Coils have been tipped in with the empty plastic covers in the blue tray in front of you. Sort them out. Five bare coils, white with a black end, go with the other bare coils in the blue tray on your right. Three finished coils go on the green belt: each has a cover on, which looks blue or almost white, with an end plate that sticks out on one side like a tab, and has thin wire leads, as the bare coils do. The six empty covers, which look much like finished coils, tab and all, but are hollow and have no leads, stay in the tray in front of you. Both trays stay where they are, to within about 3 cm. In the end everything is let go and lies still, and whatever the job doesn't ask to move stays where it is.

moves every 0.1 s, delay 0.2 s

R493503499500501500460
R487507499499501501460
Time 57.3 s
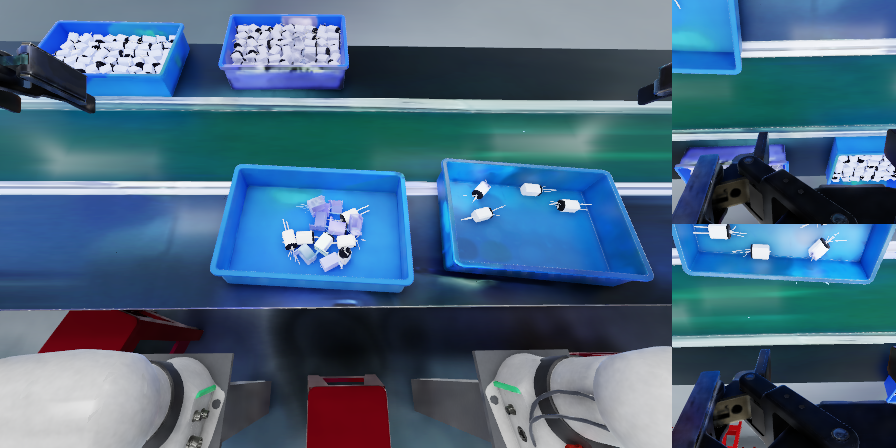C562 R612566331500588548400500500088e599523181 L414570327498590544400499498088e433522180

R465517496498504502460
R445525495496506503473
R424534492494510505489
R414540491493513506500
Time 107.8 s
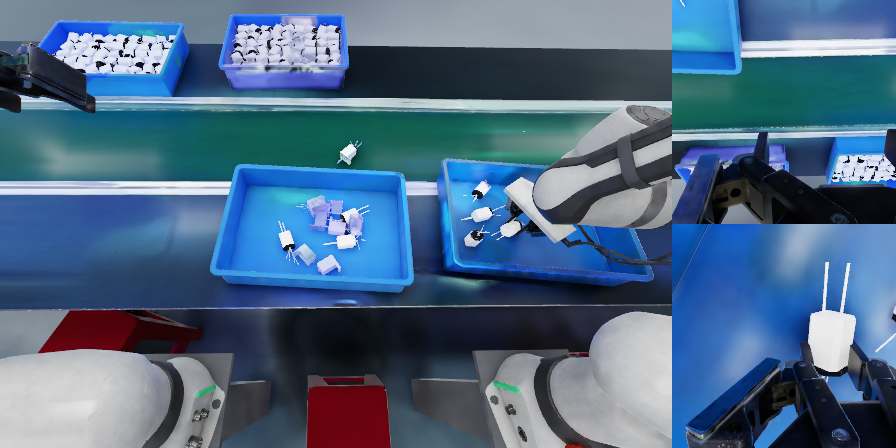C562 R615660331500600500450500587031e607501269 L414570327498590544400499498088e433522180

R499500499499500500510
R499500498
R499501498
R499501498
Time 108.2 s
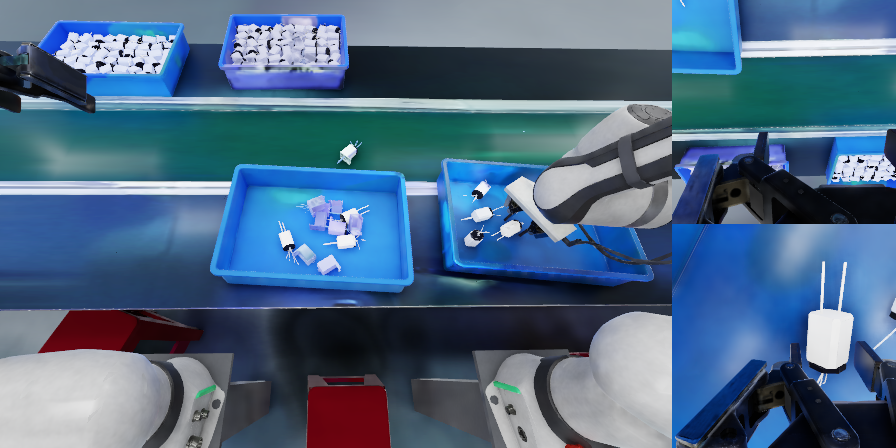C562 R615660331500600500450500587046e607501268 L414570327498590544400499498088e433522180

hold
hold
hold
hold
hold
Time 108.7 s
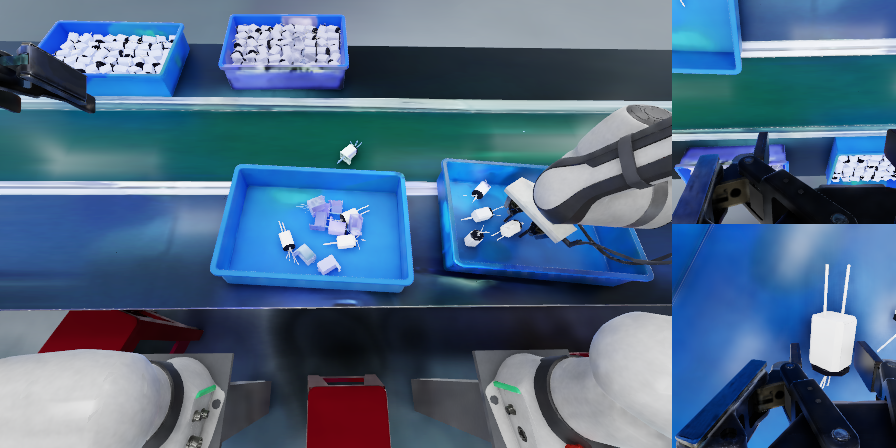C562 R615660331500600499450501587046e607501268 L414570327498590544400499498088e433522180

R499492501500500500507
R499484501500500500507
R498470501500500500507
R497458502
R488452501501496500500
R479451500502493500500
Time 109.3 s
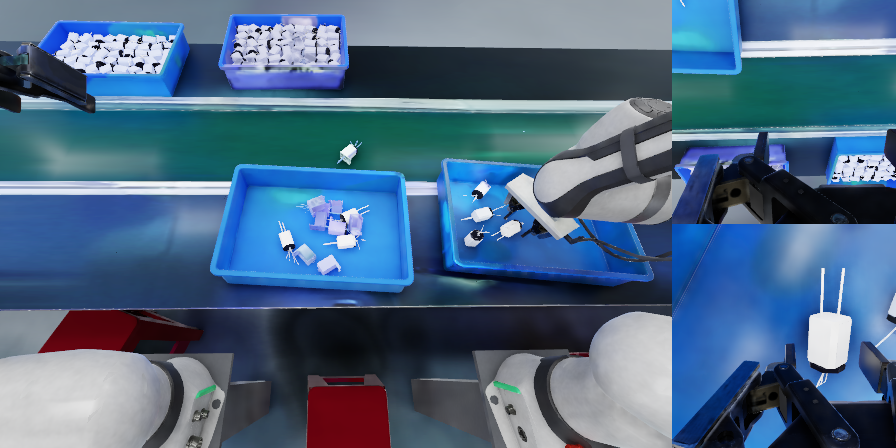C562 R614657331500600498451502587053e604500264 L414570327498590544400499498088e433522180

R462457498502490500500
R449463496502487500500
R433472493502483501500
R423478493502480501500
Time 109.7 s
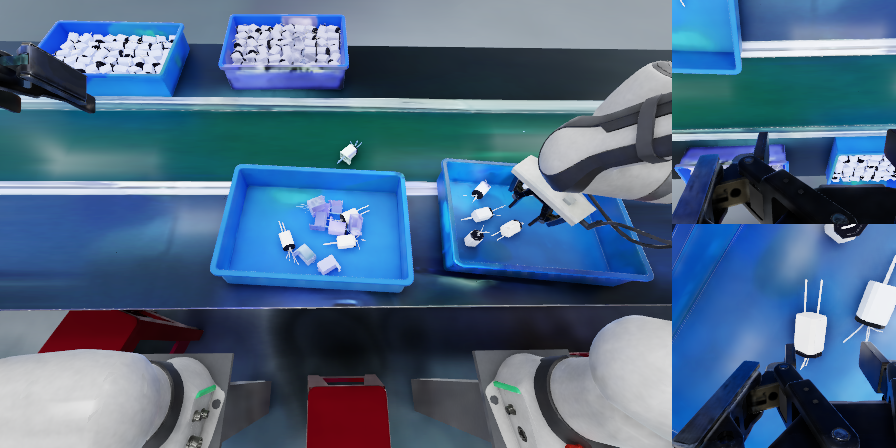C562 R608643331501600498446502584053e596497250 L414570327498590544400499498088e433522180

R412485492502476502500
R406490493501473502500
R401495493501470502500
R399497495500469503500
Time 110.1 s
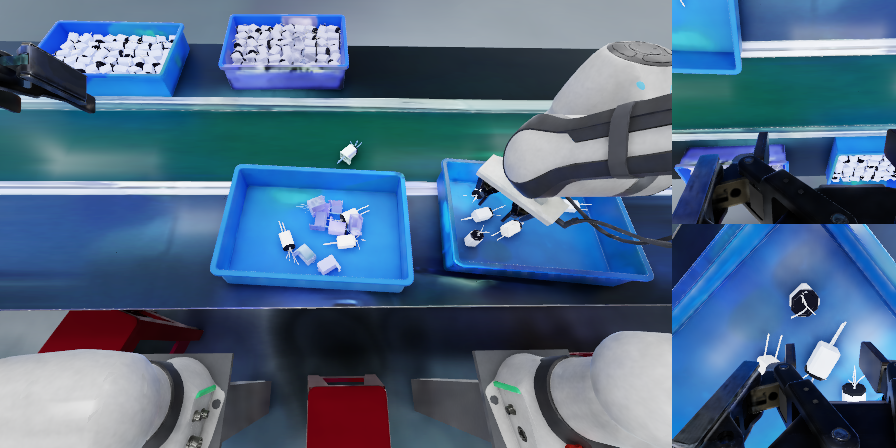C562 R586637329502600499430502572053e590497239 L414570327498590544400499498088e433522180

R397497498500468503500
R394499500498468504500
R392502501497467504500
R390506502495465504500
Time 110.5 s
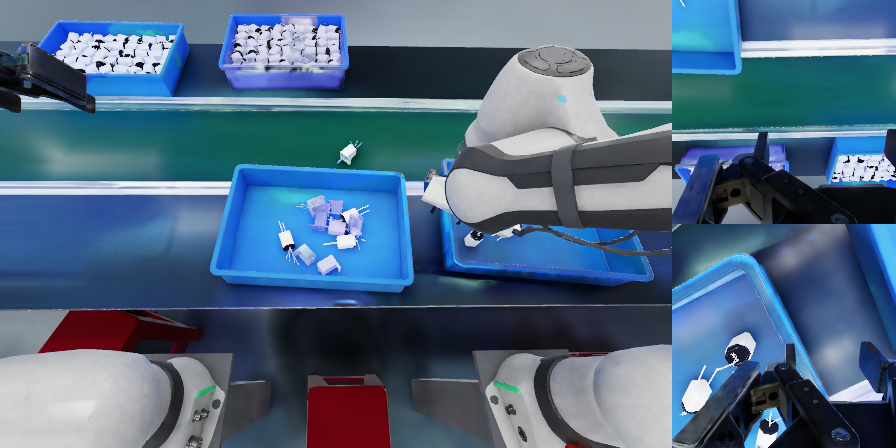C562 R559635325504600503412502547053e588497236 L414570327498590544400499498088e433522180

R388508503494466504500
R386510503494467504500
R385512502493469504500
R384515501493472504500
